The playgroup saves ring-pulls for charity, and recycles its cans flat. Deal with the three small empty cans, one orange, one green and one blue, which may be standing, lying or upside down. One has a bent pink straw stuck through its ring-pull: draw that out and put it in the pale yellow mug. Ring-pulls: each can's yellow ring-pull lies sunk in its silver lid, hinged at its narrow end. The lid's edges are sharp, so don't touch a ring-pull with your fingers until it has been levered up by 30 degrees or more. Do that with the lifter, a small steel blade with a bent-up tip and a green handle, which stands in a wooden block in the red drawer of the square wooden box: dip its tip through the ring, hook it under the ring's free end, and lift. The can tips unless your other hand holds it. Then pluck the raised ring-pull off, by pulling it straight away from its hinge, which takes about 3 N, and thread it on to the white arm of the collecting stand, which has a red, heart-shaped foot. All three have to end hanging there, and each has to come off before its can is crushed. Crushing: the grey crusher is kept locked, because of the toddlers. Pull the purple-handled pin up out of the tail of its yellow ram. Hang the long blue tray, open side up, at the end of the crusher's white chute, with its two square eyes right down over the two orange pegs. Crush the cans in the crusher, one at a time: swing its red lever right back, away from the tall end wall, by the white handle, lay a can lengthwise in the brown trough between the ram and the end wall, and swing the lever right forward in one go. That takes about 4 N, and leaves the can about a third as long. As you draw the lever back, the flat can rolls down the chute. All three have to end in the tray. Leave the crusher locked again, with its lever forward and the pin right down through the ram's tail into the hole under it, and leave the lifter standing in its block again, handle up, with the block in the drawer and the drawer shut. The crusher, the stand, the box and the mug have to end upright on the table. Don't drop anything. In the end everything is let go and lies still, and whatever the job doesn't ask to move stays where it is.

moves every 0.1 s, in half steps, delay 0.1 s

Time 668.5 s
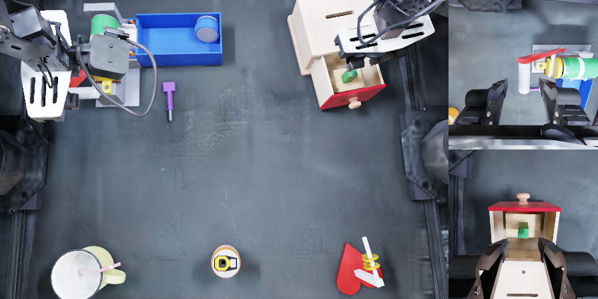C579 R563655324499600499403499476039 L439639303499600501495499600047

L504524502
L504522502
L502522502
L504522502
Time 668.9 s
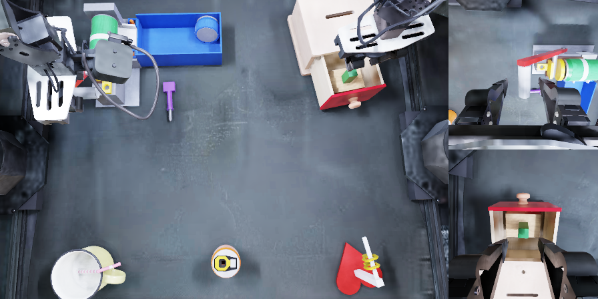C579 R563655324499600499403499476039 L439642303499600501495499600047

L504518502
L504512504
L504506502
L502506502
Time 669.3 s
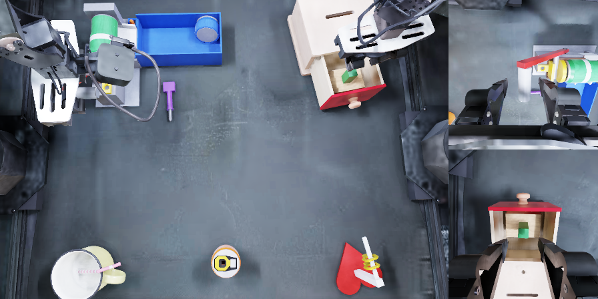C579 R563655324499600499403499476039 L439644303499600501495499600047

L502506502
L504504502
L504502502
hold
hold
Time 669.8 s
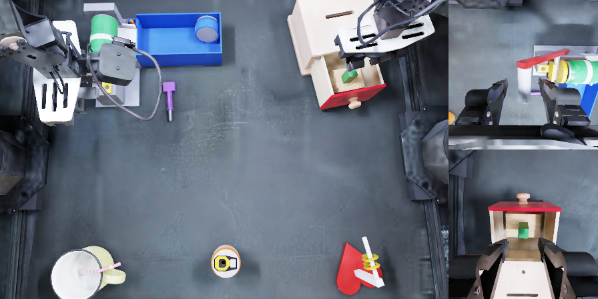C579 R563655324499600499403499476039 L439645303499600500494500600047

hold
hold
R500510500502506500500 L502498502500500498460
R498522502502512500500 L502498502500500498460
R498542500500510500500 L500498502500500498467
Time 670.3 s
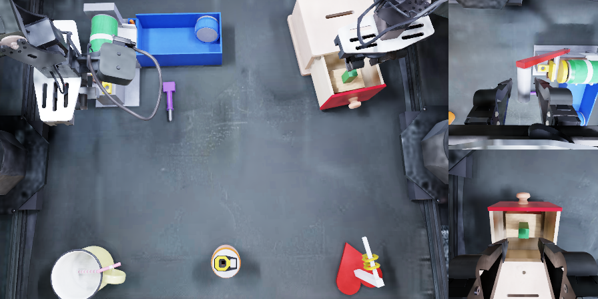C579 R564656324498600500402498479039 L439645303499600500494500600016

R498560500 L500498500500500500485
R500566498 L500498500500500500485
R500564498 L500498500500500500485
R500542498
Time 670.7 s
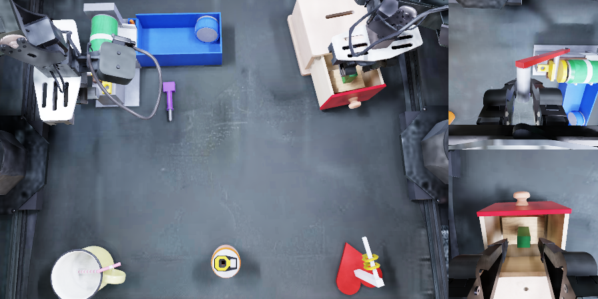C579 R563666324498600500402498481039 L439645303499600500494500600016

R500520498
R500508496
R500506496
R500506496 L501488516
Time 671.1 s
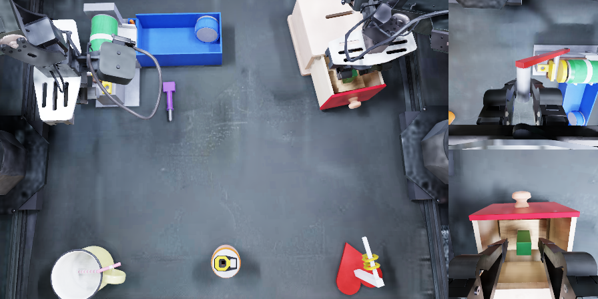C579 R563668324498600501402498481039 L439645303499600500494500600016

R500506496 L500478532
R500504498 L499468552
L497464564
L499474550
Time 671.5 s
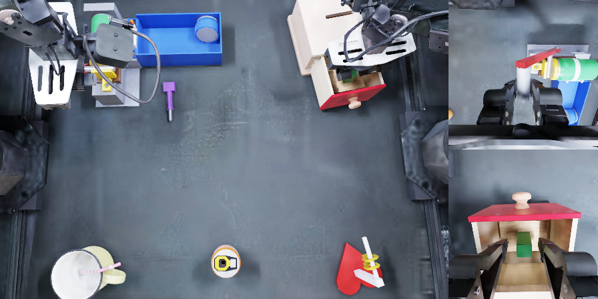C579 R564669324499600500402499481039 L439641309499600499494501600016

L499478556
L499478568
L499482560
L499488566
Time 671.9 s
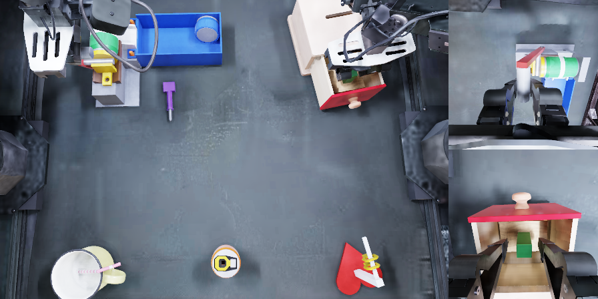C579 R564669324499600500402499481039 L439637319499600499495501600016

L496490576
L497494564
L497500566
L496506576
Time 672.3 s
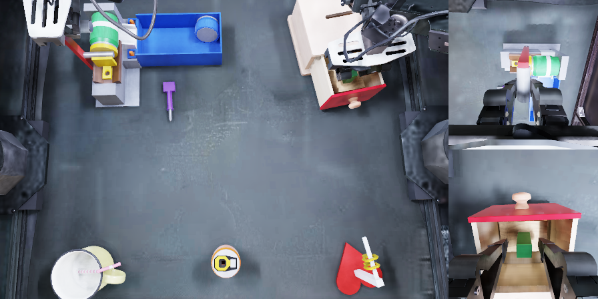C579 R564669324499600500402499481039 L438635331499600499495501600016

L497506564
L499512564
L496520574
L497518562
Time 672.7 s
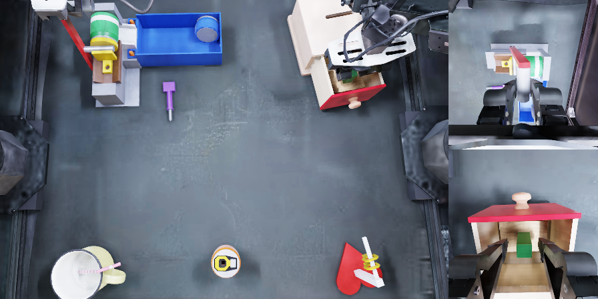C579 R564669324499600500402499481039 L438637342499600498495501600015

L497522558
L497526554
L497526552
L498522540
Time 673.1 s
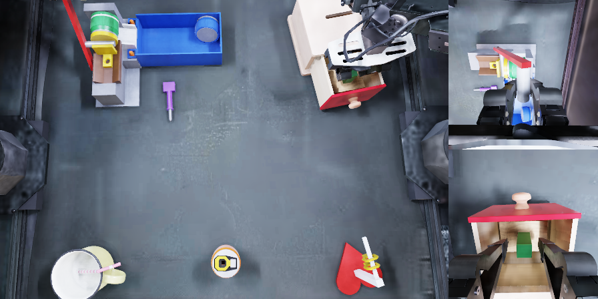C579 R564669324499600500402499481039 L437641351499600499495501600016

L496520532
L497518528
L497516524
L499514520
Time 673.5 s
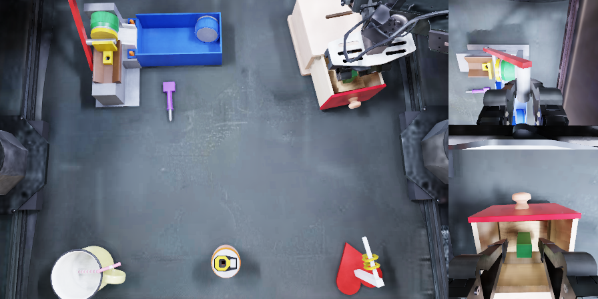C579 R564669324499600500402499481039 L437644355499600499495501600016

L499514518
L497512518
L497514520
L497516522
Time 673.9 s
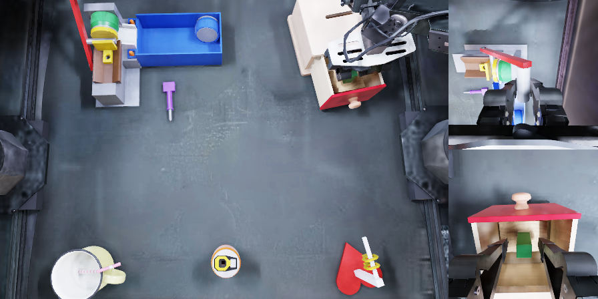C579 R564669324499600500402499481039 L437644356499600498495502600016

L497516520
L497514518
L499512518
L497514518
L497514518
L497512518
L497512518
L497514518
L498502502
L499490486
L500474458
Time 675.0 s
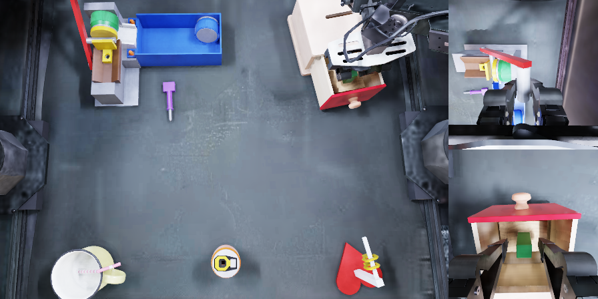C579 R564669324499600500402499481039 L437644356499600498496502600016

L503458434
L502456418
L502460414
L503474432
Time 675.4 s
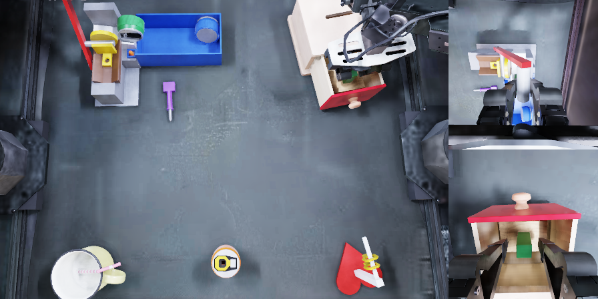C579 R564669324499600500402499481039 L437638346499600499496501600016

L504482430
L504484422
L503490432
L504496430
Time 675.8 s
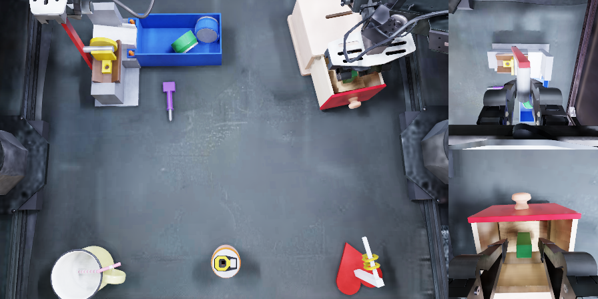C579 R564669324499600500402499481039 L438635335499600499496500600016

L506502420
L505504432
L505512432
L506518424
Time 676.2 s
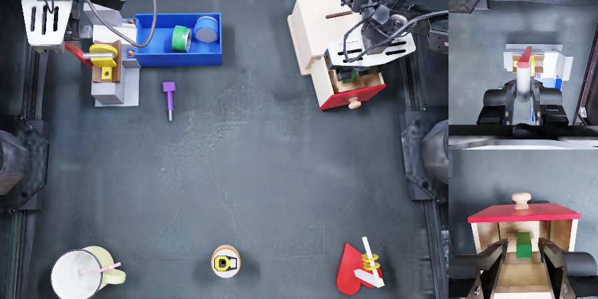C579 R564669324499600500402499481039 L438635325499600500495500600016

L505518436
L507524442
L507526446
L505528446
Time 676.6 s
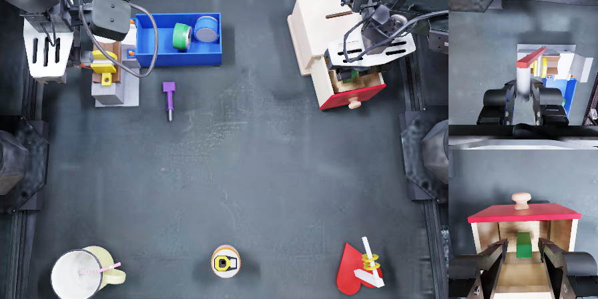C579 R564669324499600500402499481039 L439638315499600500495500600016

L506524458
L506522466
L504522470
L503520474
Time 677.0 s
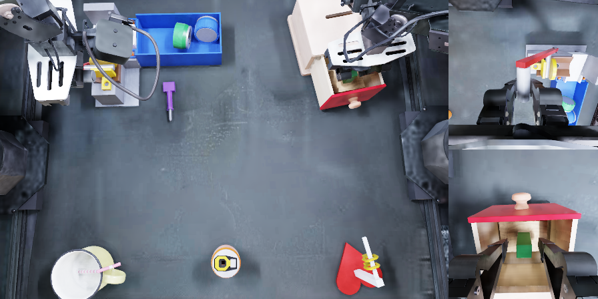C579 R564669324499600500402499481039 L439641309498600500495500600016

L505518478
L503518480
L503516482
L503516482
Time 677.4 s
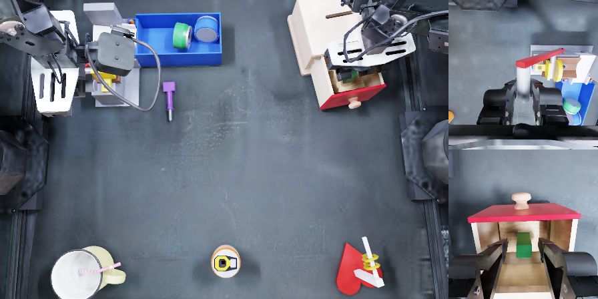C579 R564669324499600500402499481039 L439643305498600500495500600016

L503514484
L503512488
L502508492
L502506494
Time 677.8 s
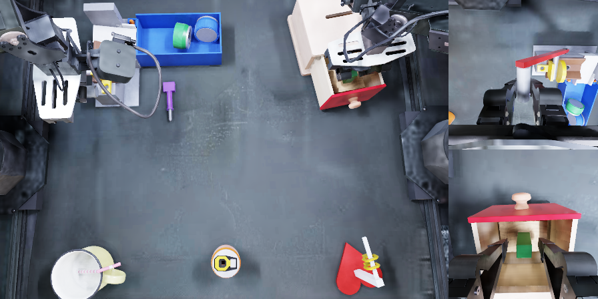C579 R564669324499600500402499481039 L439645304498600499495500600016

L502506496
L502504496
L502504498
L502504498
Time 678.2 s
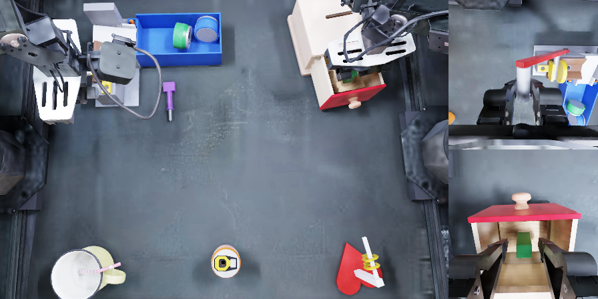C579 R564669324499600500402499481039 L439645303499600500495500600016

hold
L502502498502500498529
L502502498502500498529
L502502498500502500523
L496502498500502502506
L496502498
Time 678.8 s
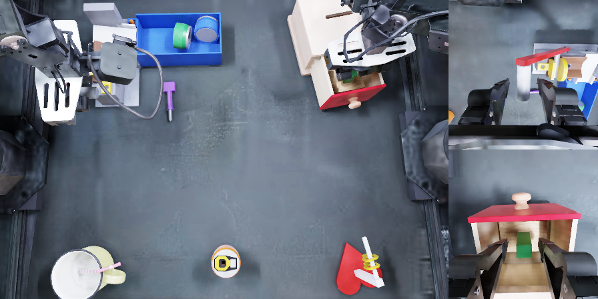C579 R564669324499600500402499481039 L440645303500600500494500600043

L496502498
hold
L498482500
L500466500
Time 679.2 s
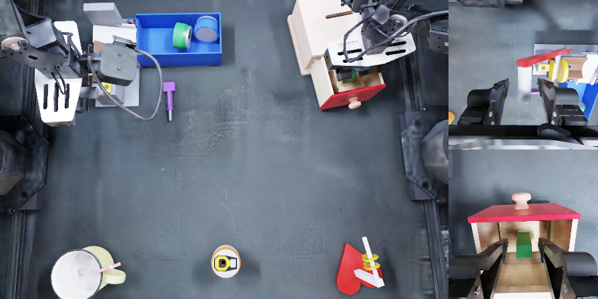C579 R564669324499600500402499481039 L439645303499600500494500600044

L506444500500496500500
L508432500498494500500
L512440495492484506500
L517452489487476511500
